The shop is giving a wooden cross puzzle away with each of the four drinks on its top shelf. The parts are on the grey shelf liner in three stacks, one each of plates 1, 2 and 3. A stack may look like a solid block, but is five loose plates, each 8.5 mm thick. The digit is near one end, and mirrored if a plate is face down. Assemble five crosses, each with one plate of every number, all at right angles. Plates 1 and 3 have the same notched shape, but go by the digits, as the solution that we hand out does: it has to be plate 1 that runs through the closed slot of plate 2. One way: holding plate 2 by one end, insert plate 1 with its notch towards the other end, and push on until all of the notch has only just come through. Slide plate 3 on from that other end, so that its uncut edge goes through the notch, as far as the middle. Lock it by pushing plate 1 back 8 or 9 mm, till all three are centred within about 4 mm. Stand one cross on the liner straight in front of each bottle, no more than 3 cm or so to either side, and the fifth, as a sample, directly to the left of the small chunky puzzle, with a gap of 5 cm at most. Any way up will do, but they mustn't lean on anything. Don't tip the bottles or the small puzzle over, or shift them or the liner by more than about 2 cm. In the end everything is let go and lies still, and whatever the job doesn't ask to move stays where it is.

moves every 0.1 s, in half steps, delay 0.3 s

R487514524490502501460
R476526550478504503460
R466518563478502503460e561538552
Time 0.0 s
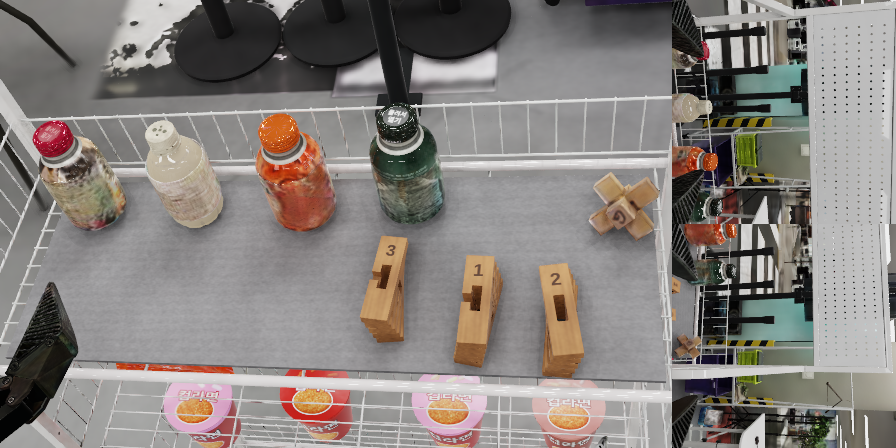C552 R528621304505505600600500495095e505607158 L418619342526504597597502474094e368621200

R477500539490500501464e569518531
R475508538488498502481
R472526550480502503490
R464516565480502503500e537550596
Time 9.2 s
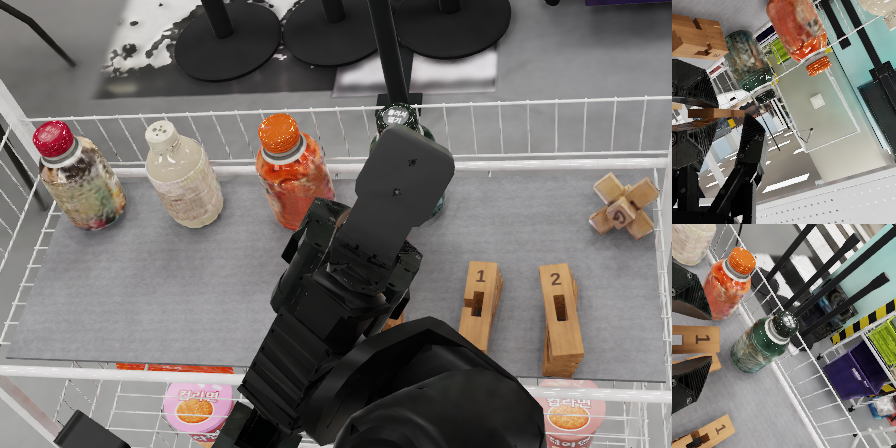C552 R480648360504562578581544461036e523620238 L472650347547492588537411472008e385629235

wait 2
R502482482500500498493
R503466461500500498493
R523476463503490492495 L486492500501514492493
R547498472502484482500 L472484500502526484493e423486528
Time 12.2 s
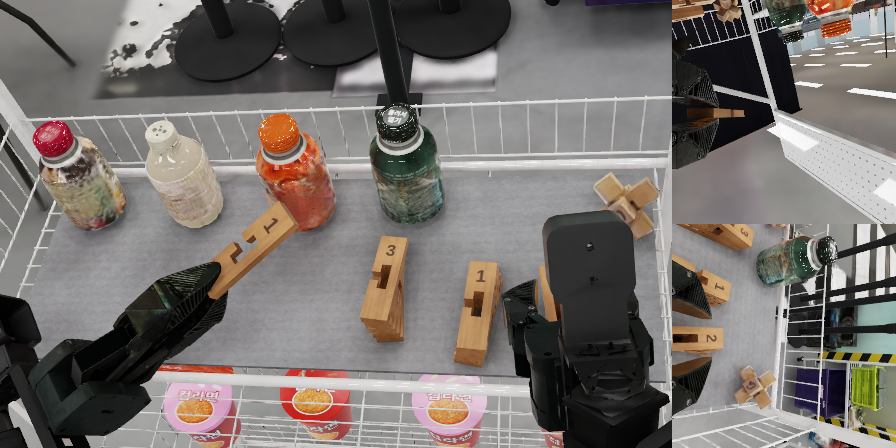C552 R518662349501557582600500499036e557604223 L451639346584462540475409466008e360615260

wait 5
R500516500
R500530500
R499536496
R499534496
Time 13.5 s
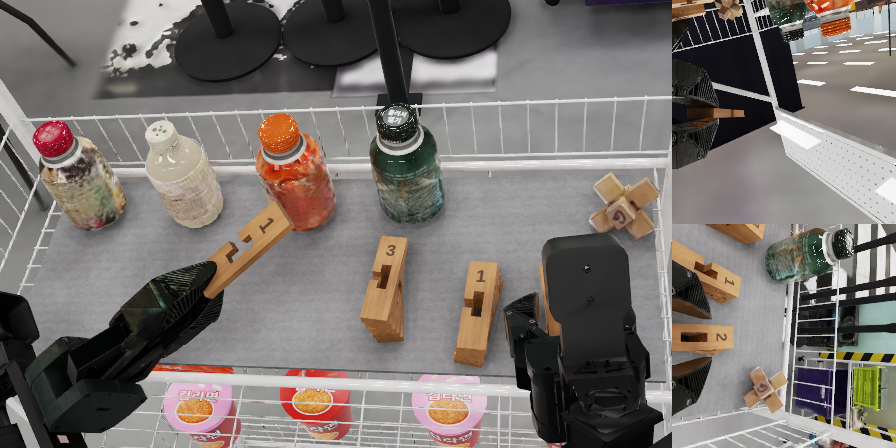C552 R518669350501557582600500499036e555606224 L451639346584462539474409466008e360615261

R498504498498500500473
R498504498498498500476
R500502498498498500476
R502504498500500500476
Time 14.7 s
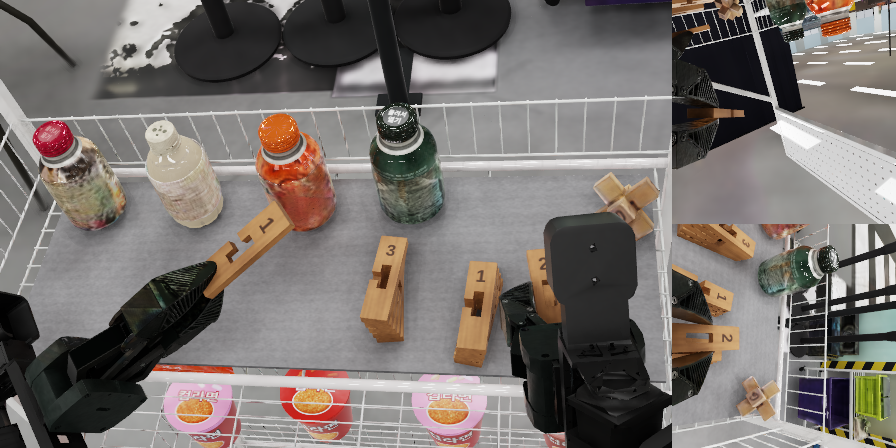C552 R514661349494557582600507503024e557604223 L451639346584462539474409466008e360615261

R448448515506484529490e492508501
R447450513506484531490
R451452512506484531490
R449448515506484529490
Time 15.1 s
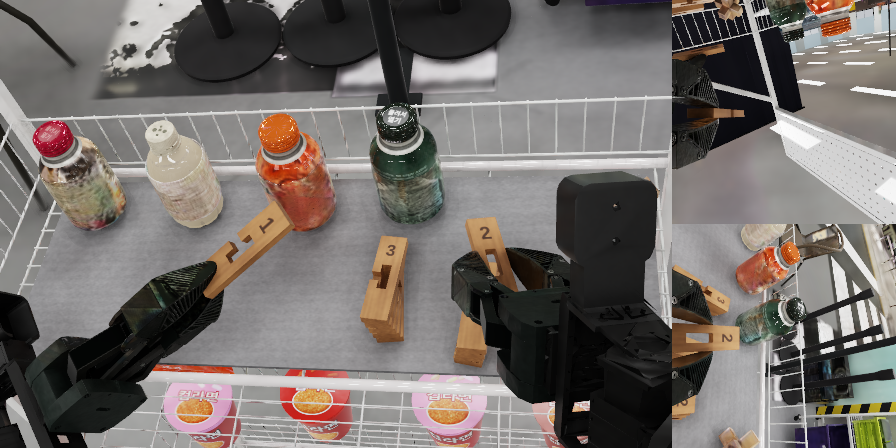C552 R503651352472550582595528516024e558603223 L451639346584462539474409466008e360615261

R450448517506484529490
R449448515508484531490
R451450514506484531490
R449450515506484529490
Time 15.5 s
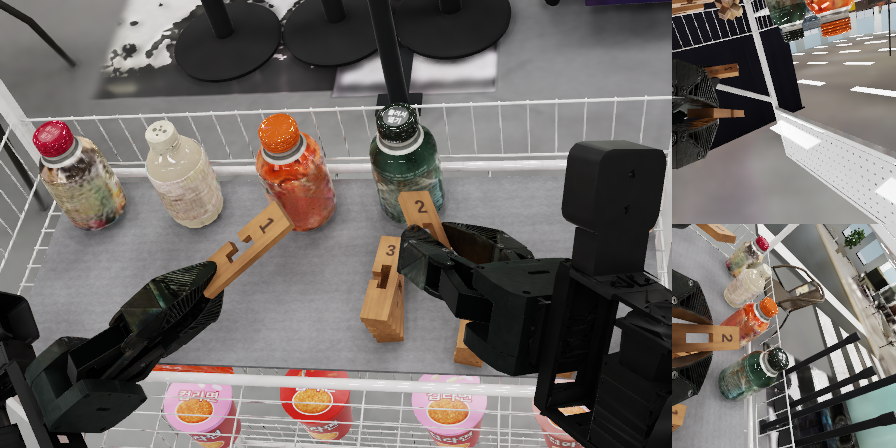C552 R491642353451539578583547528024e556605225 L451639346584462539474409466008e360615261

R449450515506486529490
R447456511506486527490
R460478503504490516490
R476494499501496506490
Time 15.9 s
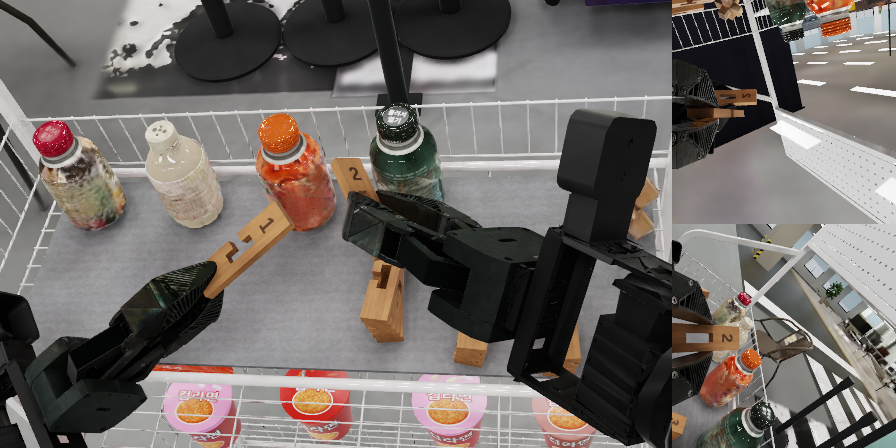C552 R480632355435523572567563540024e552607230 L451639346584462539474409466008e360615261

R485500496
R485498496
R483498494502498502490e487512494
R483498492e487512494
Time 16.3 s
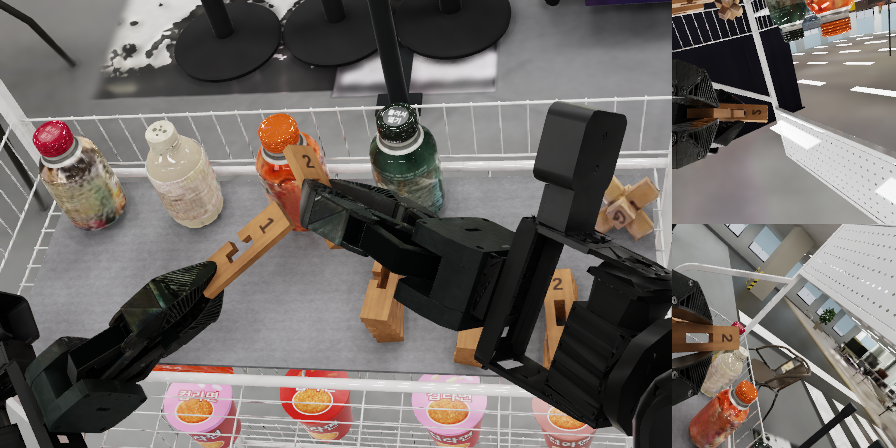C552 R473629356429515569558569544024e549609232 L451639346584462539474409466008e360615261

R485498494
R492496497
R494494499
R498494500
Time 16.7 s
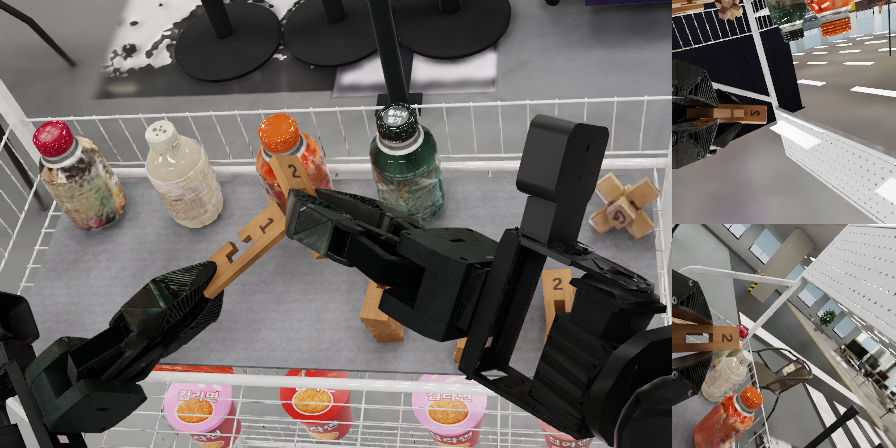C552 R470630355429515569557569545024e547610232 L451639346584462539474409466008e360615261

R498494500
R498494500
R498494500
R498496500
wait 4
R500494500502502502490
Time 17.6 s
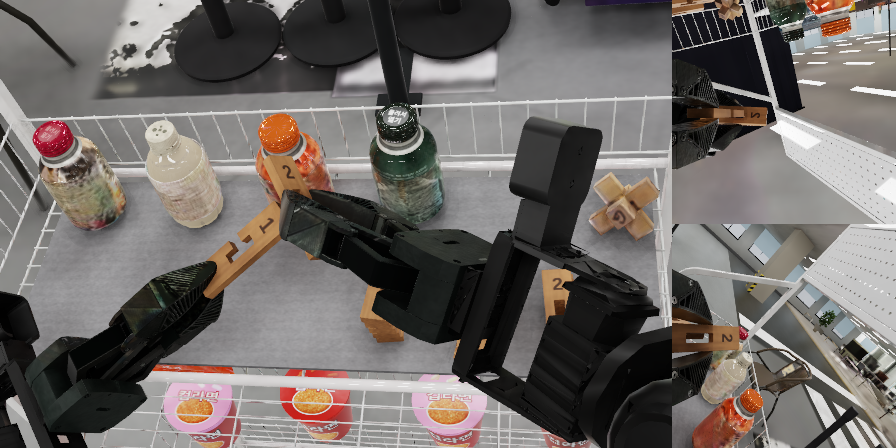C552 R469629354429514569557569545024e547611231 L451639346584462539474409466008e360615261

R500488498506502503490
R495498495
R491506493
R487508494
R487508494
R491508493
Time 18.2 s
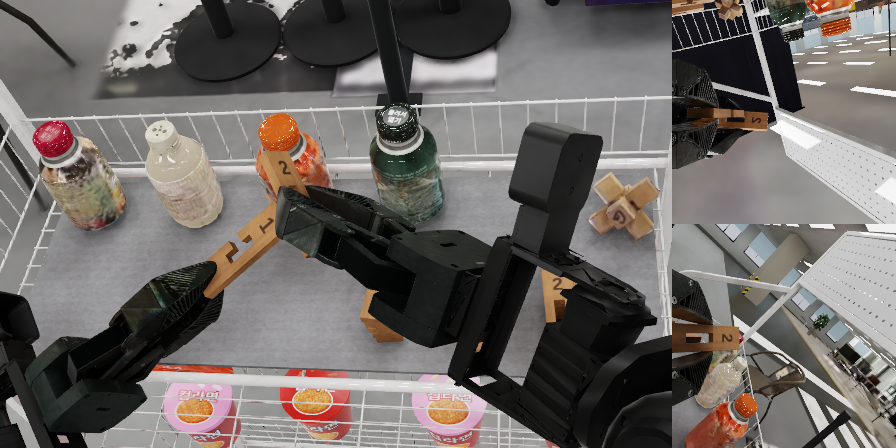C552 R468628354429511570556568547024e546612230 L451639346584462539474409466008e360615261

R496508501
R497510508
R498512512
R497512510
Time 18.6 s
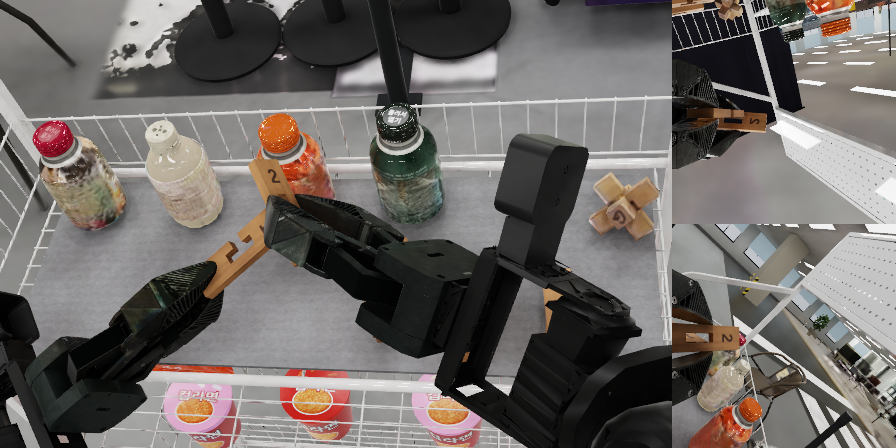C552 R466628353429511570556568547024e545612230 L451639346584462539474409466007e360615261

R499512506487494508490
R498510502476486519490
R498510500473480524490 L504498497
R496510501473480524490
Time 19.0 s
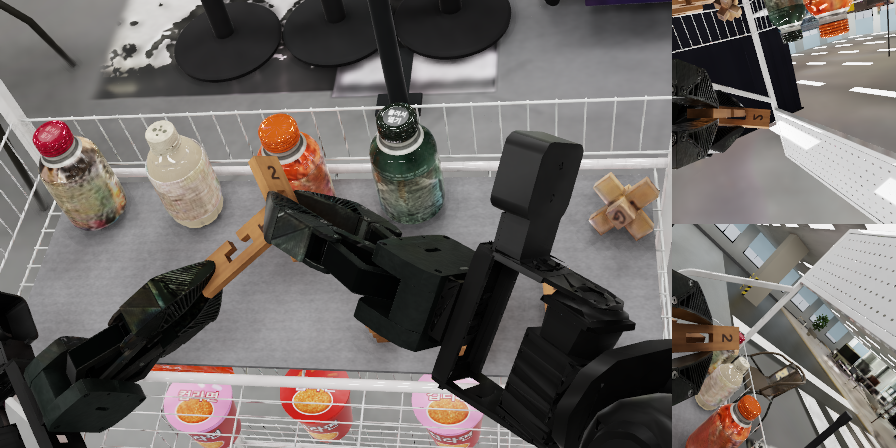C552 R466630355428511569555570546024e544612232 L450639346584462539475409466008e360615261

R492510499475480523490
R489512495475478523490
R500500500500500500490
R500500500500500500490
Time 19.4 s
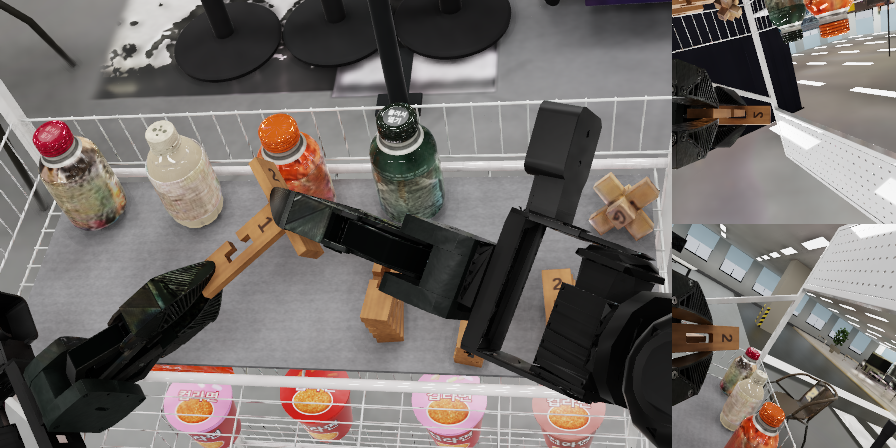C552 R466630355418509557536585538024e544609240 L450639346584462539474409466008e360615261

R497498490495494509490
R498506498494496503490 L497502504
R498506498 L497502504
R497504496 L496502503
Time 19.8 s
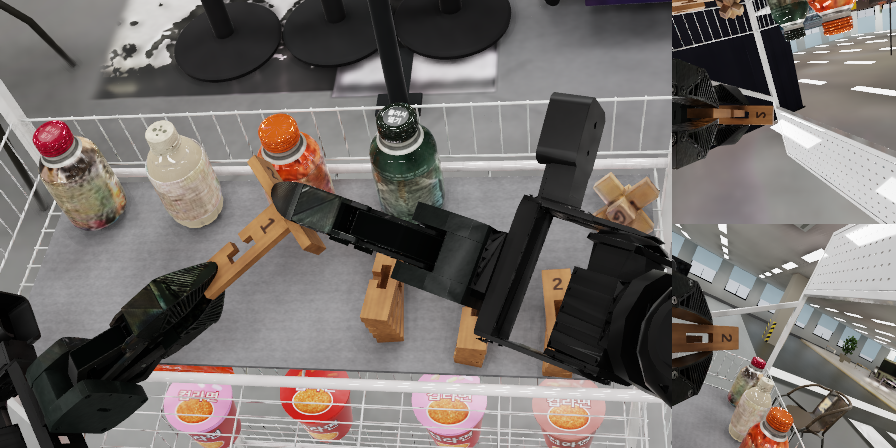C552 R466630356415506553529589536024e543608244 L451639346584461538474410466008e360615261

R497504496 L498500502
R497504496
R502500498
R506496499
R508494499509508491490
R510494499520516481490
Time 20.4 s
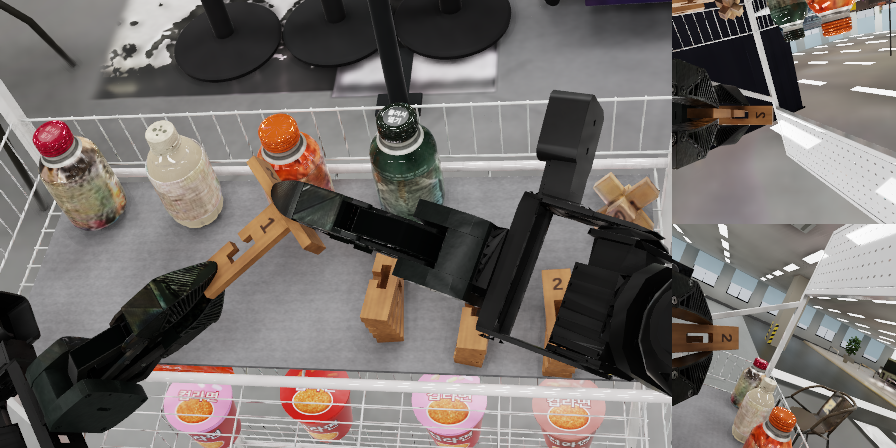C552 R466630356415506552528590535024e543607244 L451639346584462539474409466008e361615261

R507492493523518479490
R505490493523518479490
R505488493523518479490
R507488493524518481490
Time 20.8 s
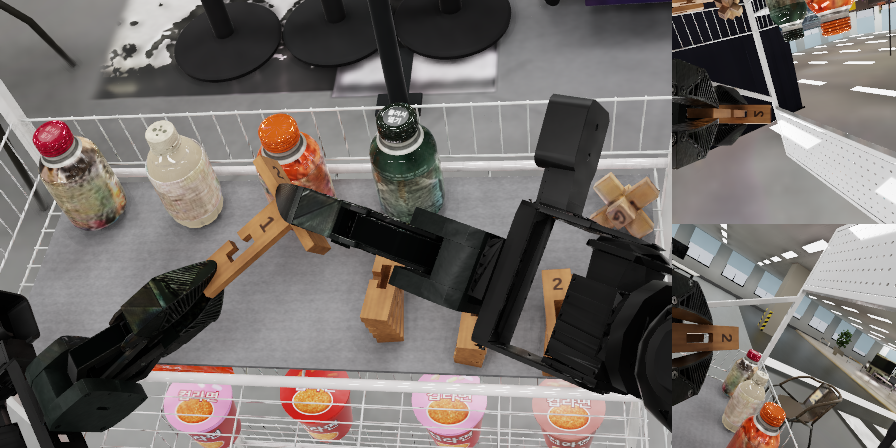C552 R467630355419510558539583540024e544609239 L451639346584462539474410466008e361615261

R505492493515512490490
R501496496504504497490
R504496501
R506494503
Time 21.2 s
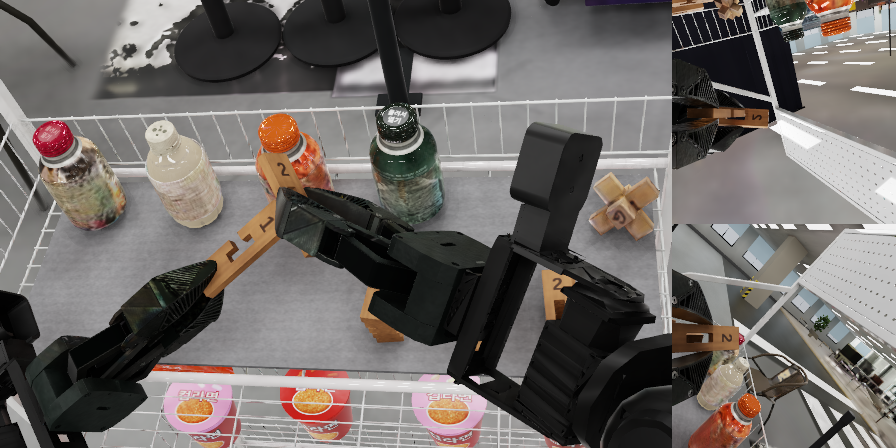C552 R468628354429511569555570546024e546612231 L451639346584462539474410466008e361615261

R507494505
R505494505
R504496503
R502498502
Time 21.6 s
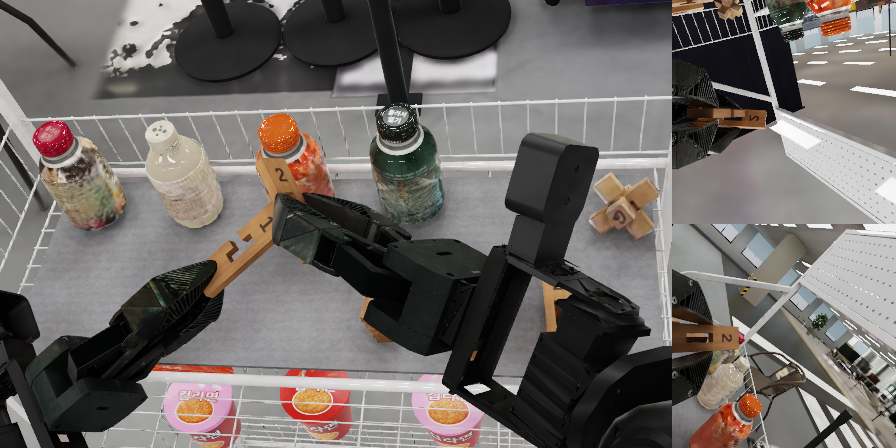C552 R468629354429511570556569546024e546612230 L451639346584462539474409466008e361615261

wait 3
R496502499
R491504495
R485506492500498502490
R485508492
R492512501
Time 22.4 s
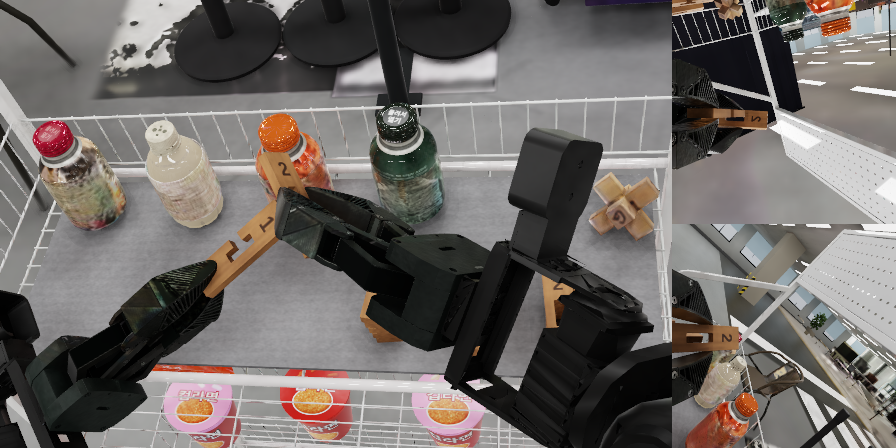C552 R468628354430510570556569546024e546612230 L451639346584462539474409466008e361615261

R497514508
R497512510
R497508510
R497508506489492509490
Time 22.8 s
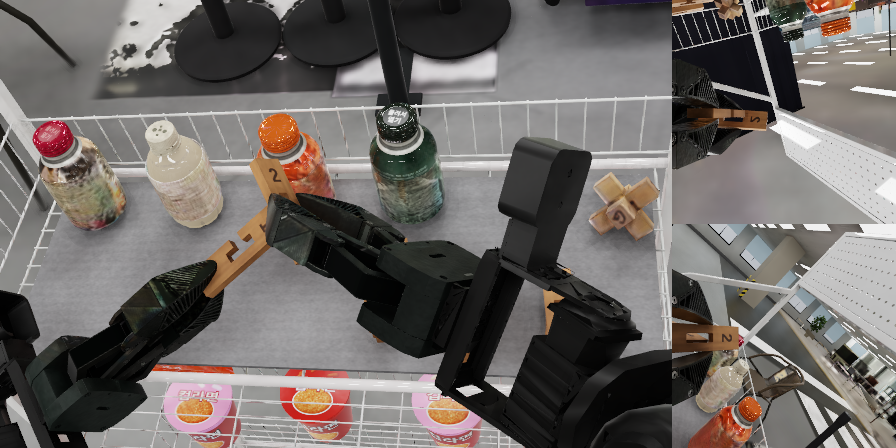C552 R467629354429510570555569546024e545613230 L451639346584462539474409466008e361615261

R496508503478484519490
R498508502475482521490
R496508503475482523490
R494508501475480523490
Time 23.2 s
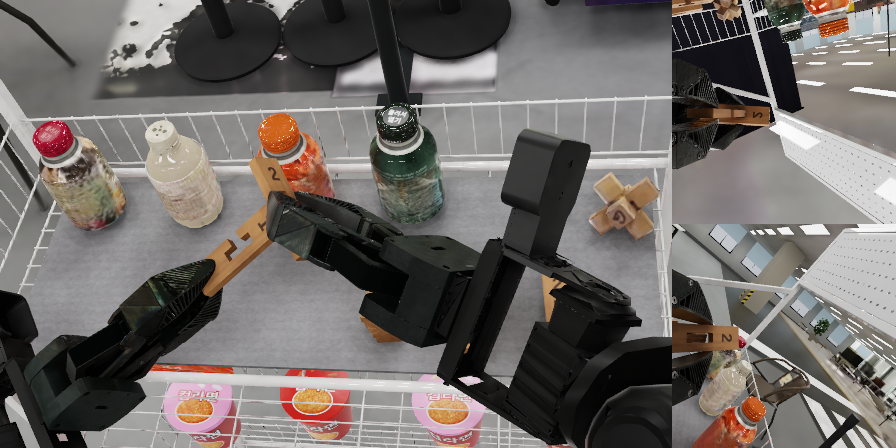C552 R466630355426509566549575545024e543612234 L450639347584462539474409466008e360615261

R494508499477478523490
R493506495485488512490
R491506493494498503490
R487508490
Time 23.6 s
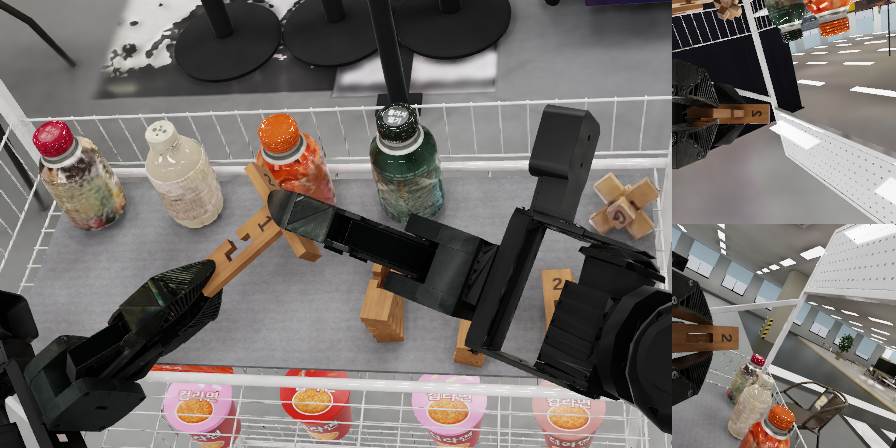C552 R465631355416506553529589536024e542609242 L451639346584462539474409466008e360615261

R483508490
R481508490
R481508490
R479510491
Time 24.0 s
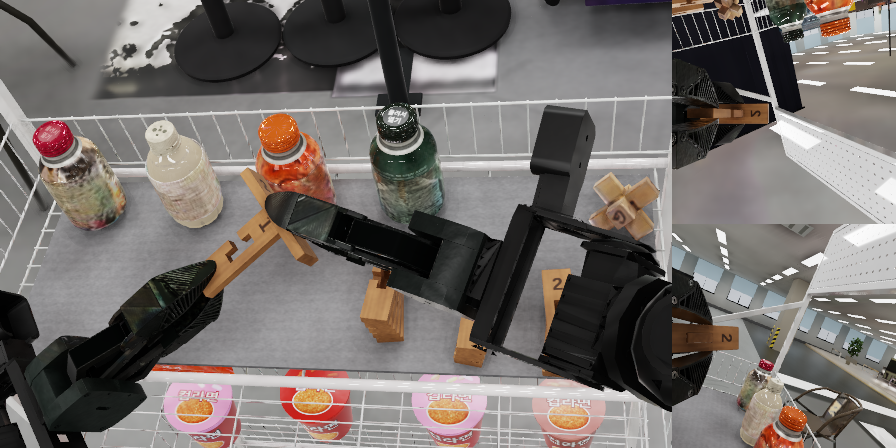C552 R464632354414505551525591533024e541608245 L451639346584462539474409466008e360615261

R479510491
R478510489
R481508490
R480508488
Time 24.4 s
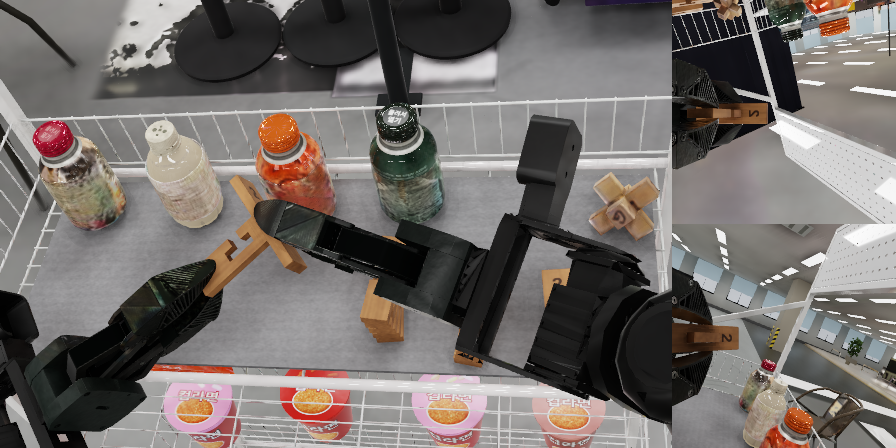C552 R461633353414505551525591533024e540609244 L451639346584462539474409466008e360615261

R480508488
R478510489
R478510489
R480510488
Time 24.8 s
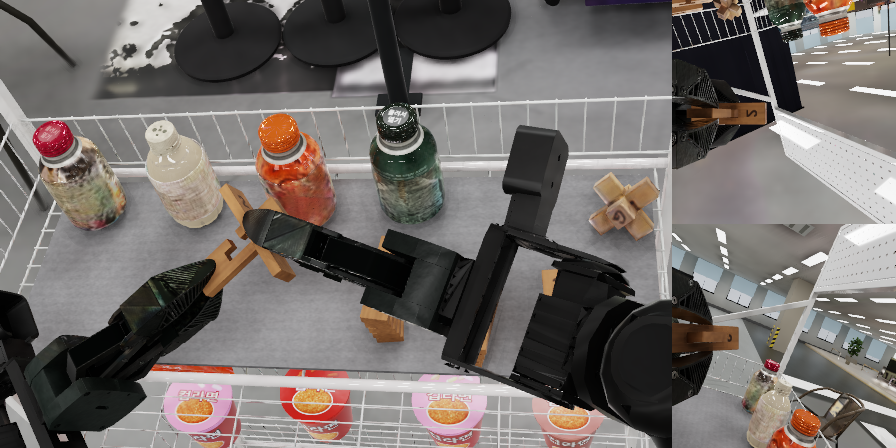C552 R459634352414505551525591533024e540610243 L451639346584462539474409466008e360615261

R480508488
R482508486
R482510484
R486508488
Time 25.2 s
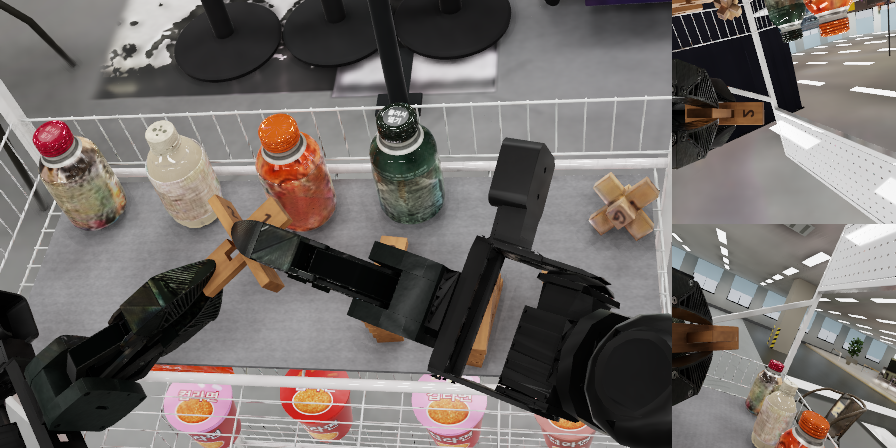C552 R457635351414505551525591533024e539611243 L451639346584462539474409466008e360615261

R491504493
R493502495
R493502495
R493502495
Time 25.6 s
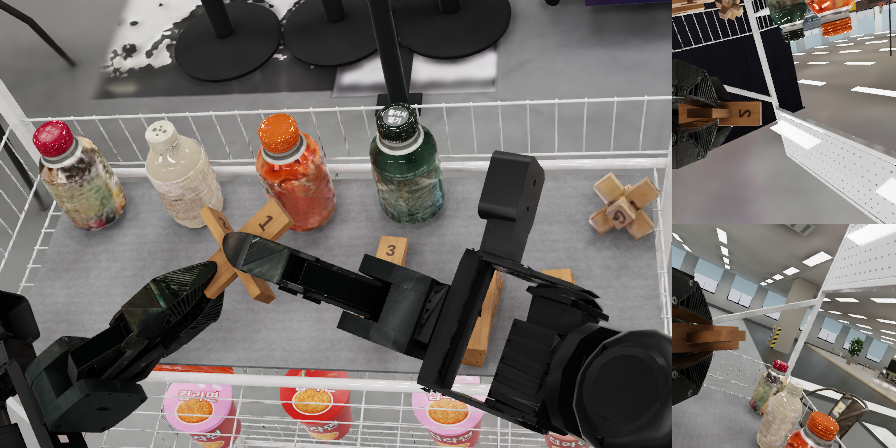C552 R455636350414505551525591533024e538612241 L451639346584462539474409466008e361615261

R493502495
R496502497
R497500496
R498500498
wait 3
R500500500500498500518
R500500500500498500518
R500500500500500500516
R505502505500502498508
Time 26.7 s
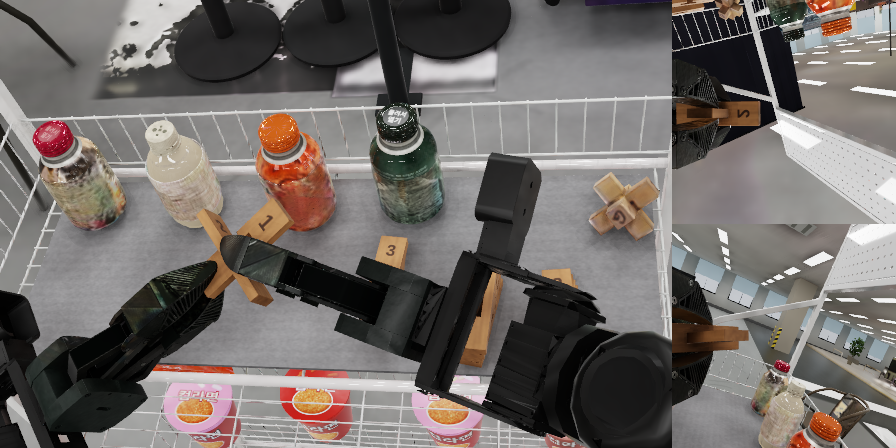C552 R454636349414505550525591533025e538612241 L451639346584462539474409466008e361615261

R504500503
R504498501
R504498501
hold
